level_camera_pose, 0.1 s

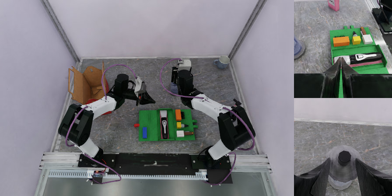R 155 767 603, 0 21 98, 100 -1 0, 47. L 7 793 431, 98 13 -13, -13 -2 -99, 0. Camera 970, -3 87 50, 100 4 0
R539692401500521598600499500047 L502698358598513487487498401000

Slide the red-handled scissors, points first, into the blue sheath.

R539690401500519598600500500033
